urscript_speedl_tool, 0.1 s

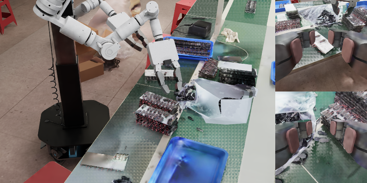R 191 1043 1542, 24 74 -63, -94 3 -33, 57. L 40 960 1901, 67 46 -59, -67 4 -74, 46. Base. Camera 1131, 0 56 83, 100 0 0

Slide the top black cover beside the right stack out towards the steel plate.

speedl(in_tool([0.000, 0.000, 0.000, 0.00, 0.00, 0.00]), a=5) # right
rq_move(112) # right
speedl(in_tool([0.000, 0.000, 0.000, 0.00, 0.00, 0.00]), a=5) # left
rq_move(142) # left
set_base([0.000, 0.000, 0.00])
